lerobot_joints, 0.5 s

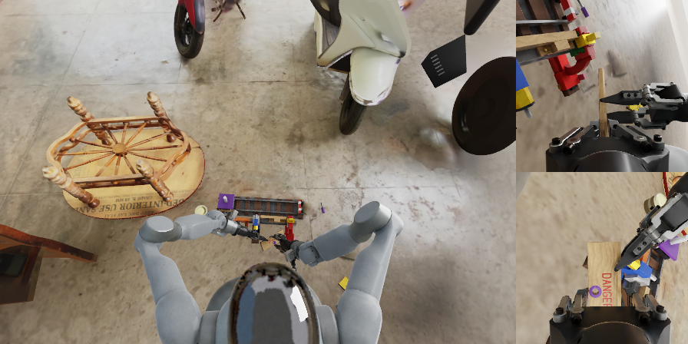R joints 24 62 -122 104 31 -17 24, 374 -50 168, 37 48 -79, 77 33 55, 48. L joints -7 -57 96 -69 -112 22 38, 374 -8 183, -17 -81 -57, -36 -48 80, 11. Camera 46 17 1541, 47 1 -88, 0 -100 -1
{"right_j1.pos": 24.2, "right_j2.pos": 61.8, "right_j3.pos": -122.0, "right_j4.pos": 104.1, "right_j5.pos": 31.0, "right_j6.pos": -17.3, "right_j7.pos": 23.8, "right_grip.pos": 49, "left_j1.pos": -7.0, "left_j2.pos": -57.4, "left_j3.pos": 95.8, "left_j4.pos": -68.8, "left_j5.pos": -112.1, "left_j6.pos": 22.2, "left_j7.pos": 37.7, "left_grip.pos": 11}

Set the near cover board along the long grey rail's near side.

{"right_j1.pos": 24.2, "right_j2.pos": 61.8, "right_j3.pos": -122.0, "right_j4.pos": 104.1, "right_j5.pos": 31.0, "right_j6.pos": -17.3, "right_j7.pos": 23.8, "right_grip.pos": 65, "left_j1.pos": -7.0, "left_j2.pos": -57.4, "left_j3.pos": 95.8, "left_j4.pos": -68.8, "left_j5.pos": -112.1, "left_j6.pos": 22.2, "left_j7.pos": 37.7, "left_grip.pos": 0}
